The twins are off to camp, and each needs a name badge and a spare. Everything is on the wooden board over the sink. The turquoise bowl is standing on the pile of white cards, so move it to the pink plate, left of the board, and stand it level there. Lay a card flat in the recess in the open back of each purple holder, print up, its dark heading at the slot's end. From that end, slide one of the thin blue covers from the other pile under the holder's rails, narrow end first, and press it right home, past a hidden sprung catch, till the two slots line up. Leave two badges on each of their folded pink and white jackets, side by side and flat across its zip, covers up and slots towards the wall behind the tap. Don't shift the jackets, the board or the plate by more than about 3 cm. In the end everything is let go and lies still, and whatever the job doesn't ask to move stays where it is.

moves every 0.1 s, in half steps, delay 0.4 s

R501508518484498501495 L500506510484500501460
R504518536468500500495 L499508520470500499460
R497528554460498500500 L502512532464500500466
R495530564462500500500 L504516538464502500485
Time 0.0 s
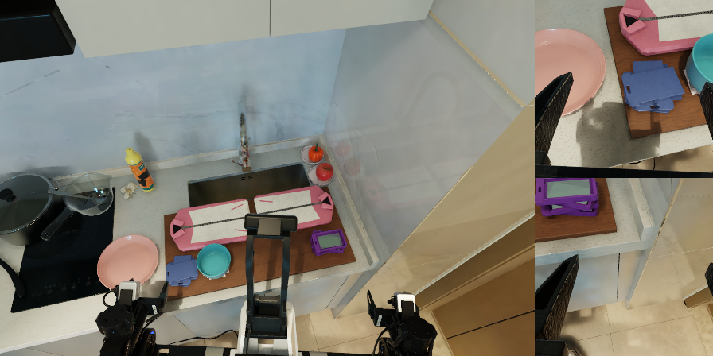C555 R590726307505544590600496497093 L423724314503540592600500497093

R498528550470504499500 L500516532472498501495
R462520544472494503500 L508518536474500501500
R444512543470494501500 L506522540472498501500
R438510541472488501500 L506520540472496501500
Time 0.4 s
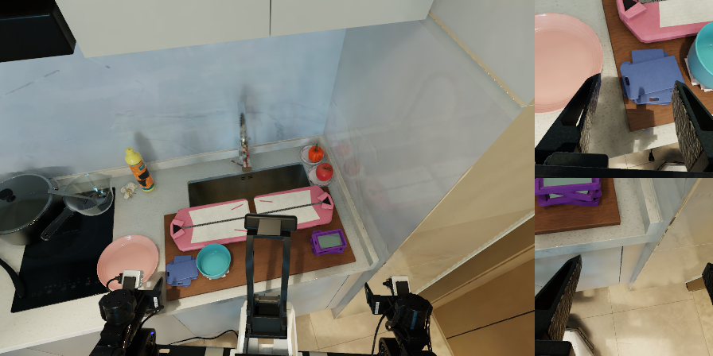C555 R591729316506562578600495496089 L424726319503557582600500497045

R444510541472492499500 L530524537472504499500
R448512543470498499500 L538528534470508499500
R448510545474496499500 L530528531470506501500
R460514552474498499500 L527528529470500501500
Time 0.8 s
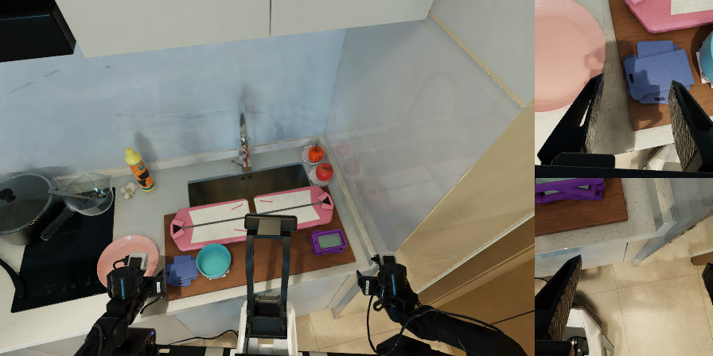C555 R582732325502577564600497500089 L424729326501570571600500499045

R467518560470498499500 L533528528470498501500
R477520559474502497500 L533526524472502503500
R479520559474502497500 L537526522472504503500
R477522561472500499500 L539526522472502503500
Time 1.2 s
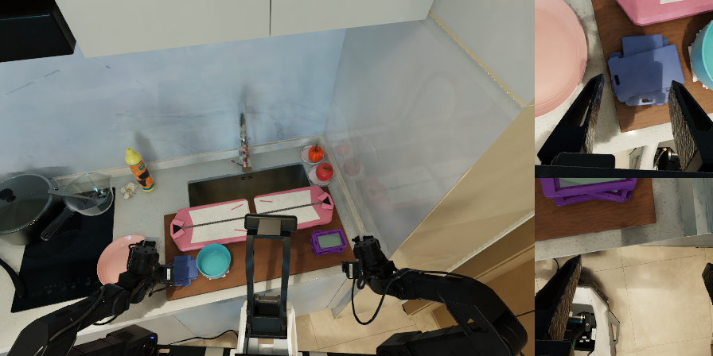C555 R573734334500588548600498503089 L430734331503582557600499497045

R479522561474500499500 L537524522474502501500
R481520555474502499500 L533522520474500503500
R482518549474502499500 L531522519474500503500
R486516545478502499500 L529520517476502503500
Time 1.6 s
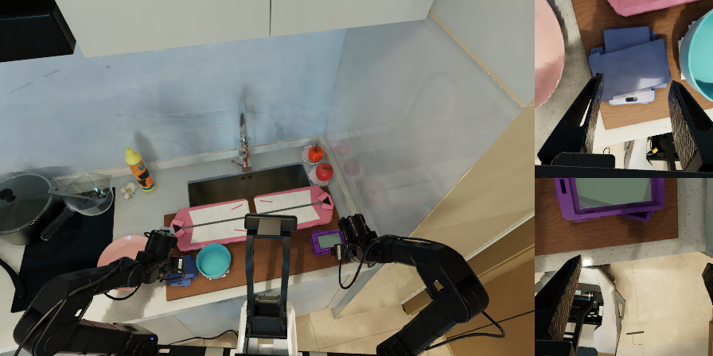C555 R568737344500594533600499504089 L437737335503590543600499495045

R493512530486502499500 L519514511484500501500
R495510522484500499500 L517512511484500501500
R495510518478500499500 L517512511480498503500
R495512520480502499500 L517512513482498503500
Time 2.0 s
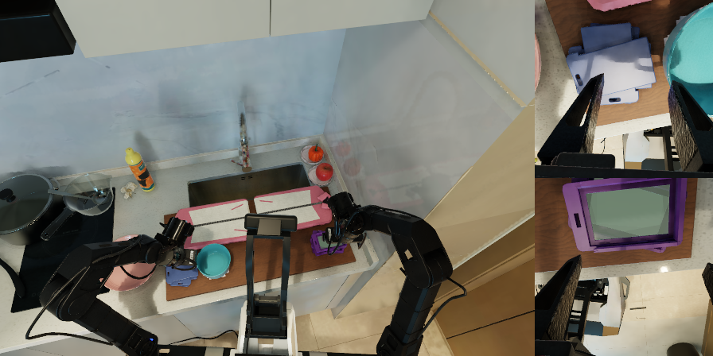C555 R564740354500599517600500505089 L442741338502596528600500494045

R495512518484502499500 L513512511484498503500
R499506512488500499500 L508508508488498501500
R500506506494476498500 L508508508486498501500
R502504502498454498500 L508508508480498503500
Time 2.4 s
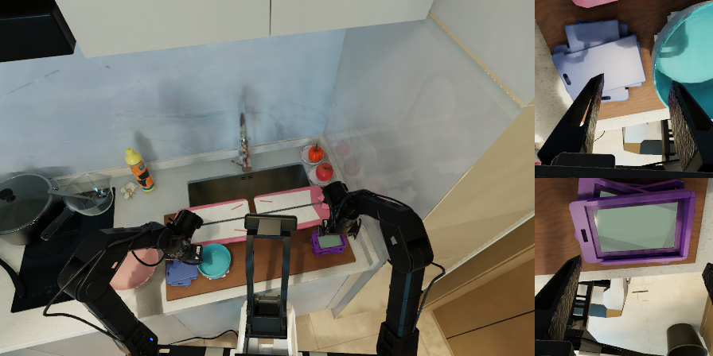C555 R562742357499600505600500505089 L445743339501598517600500494045

R502504500498448500500 L511508511478498503500
R502504498498462498500 L508508510484498503500
R502506498498448498500 L504506508492498502500
R502506498500420498500 L500504504
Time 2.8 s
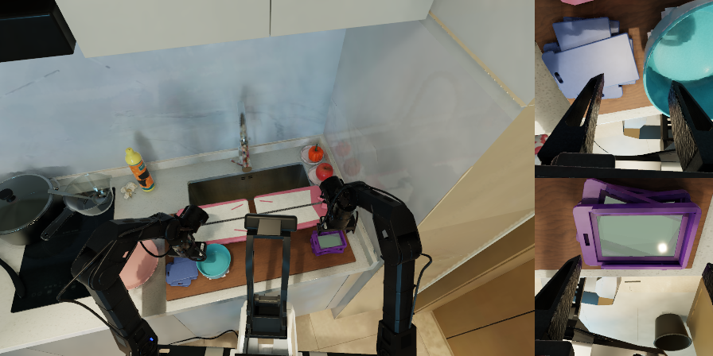C555 R562742359499600501596500527089 L447744340501600505600500494045

R502506498500412498500 L498502504
R502504498498412500500
R502504498498412498500
R504504498500412498500
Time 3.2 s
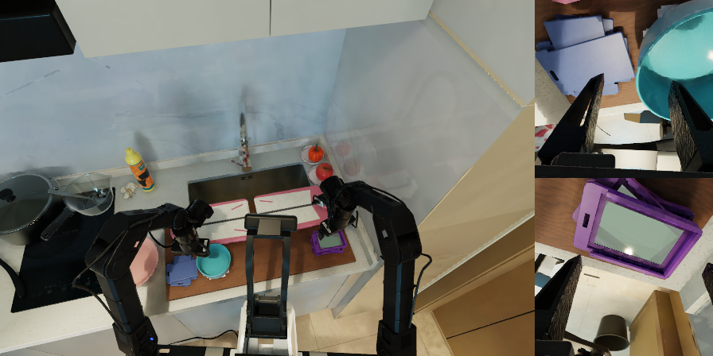C555 R562742359499600501572500569089 L448745341500600500600500493045

R502504496498410498500
R502504496498410498500
R500504498500450500500
R502504496498492500500
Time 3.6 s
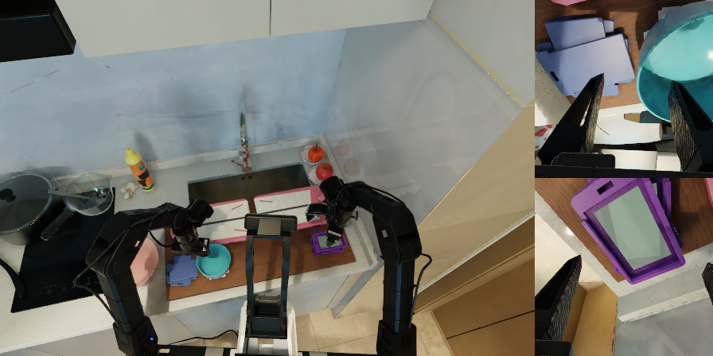C555 R562742359499600501512499599089 L448745341500600500600500494045

R502504496
hold
R502502498
R504502498
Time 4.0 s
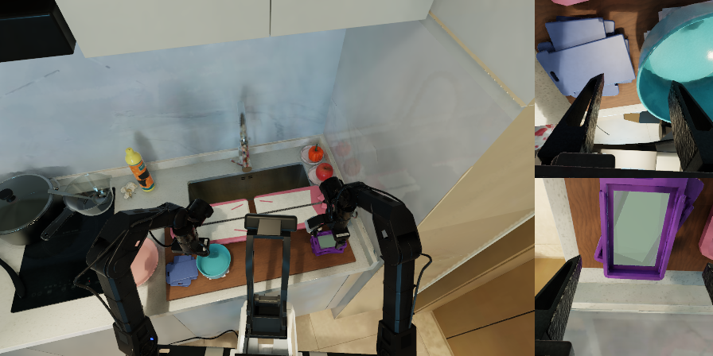C555 R562743359499600500481499598089 L448745341500600499600500494045

R502502498
hold
hold
R506516500500498498500 L506524496
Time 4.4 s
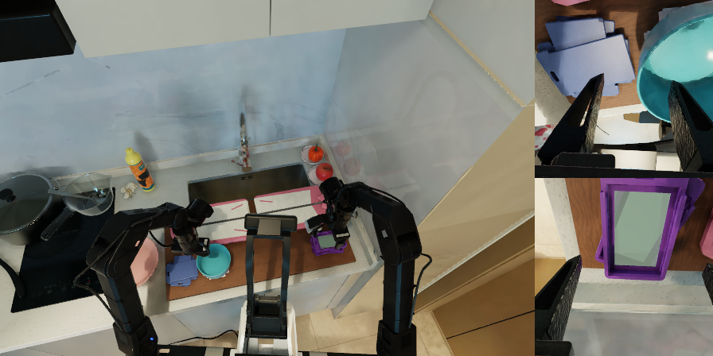C555 R562743359500600500481500598089 L448745341500600499600500494045

R512532501 L512548491
R514542501 L508556490
R518546501500498500500 L502548492498504500500
R510540500 L500534496
R506532498 L498526496
R502524498 L500516498500500500460
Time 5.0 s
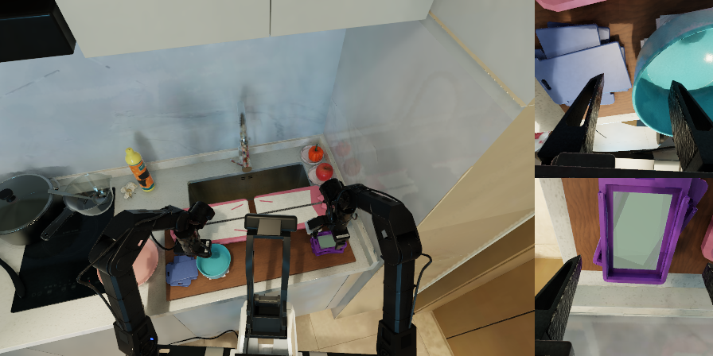C555 R564746359500600501481499598089 L449751341500600500600500495045

R502520498 L500508498498500500460
R500512498498500500464 L500502500500502500471
R500506498498500500464 L500500500500502500491
R500504500498500500478
